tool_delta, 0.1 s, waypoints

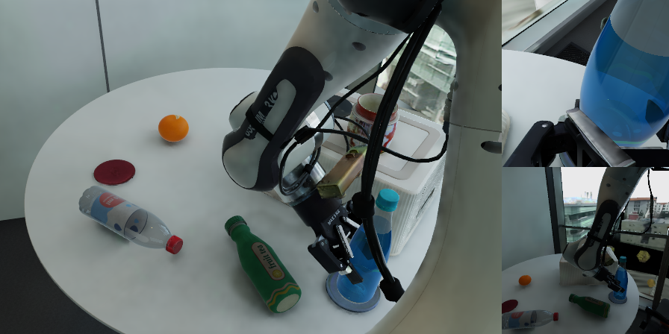R 242 622 528, 66 62 -44, -54 -3 -84, 65. Camera 702, 5 62 78, 100 -8 0

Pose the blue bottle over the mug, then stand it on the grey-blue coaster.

R494488501505502501460
